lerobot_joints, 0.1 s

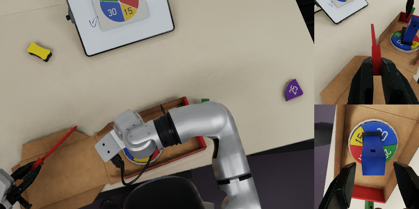R joints -107 -23 81 -7 29 75 69, 239 15 119, 0 0 -100, 94 33 0, 49. L joints 14 65 32 -1 -49 14 -73, 231 255 166, 56 -76 -34, -80 -60 1, 10. Camera 63 10 929, 29 -8 -95, -27 -96 0
{"right_j1.pos": -107.1, "right_j2.pos": -23.1, "right_j3.pos": 81.1, "right_j4.pos": -6.9, "right_j5.pos": 28.6, "right_j6.pos": 75.3, "right_j7.pos": 69.2, "right_grip.pos": 59, "left_j1.pos": 14.0, "left_j2.pos": 64.7, "left_j3.pos": 31.5, "left_j4.pos": -1.2, "left_j5.pos": -48.5, "left_j6.pos": 13.8, "left_j7.pos": -73.2, "left_grip.pos": 12}

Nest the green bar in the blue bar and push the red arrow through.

{"right_j1.pos": -105.0, "right_j2.pos": -22.7, "right_j3.pos": 81.7, "right_j4.pos": -7.1, "right_j5.pos": 28.2, "right_j6.pos": 75.6, "right_j7.pos": 67.7, "right_grip.pos": 59, "left_j1.pos": 14.0, "left_j2.pos": 64.7, "left_j3.pos": 31.5, "left_j4.pos": -1.2, "left_j5.pos": -48.5, "left_j6.pos": 13.8, "left_j7.pos": -73.2, "left_grip.pos": 0}
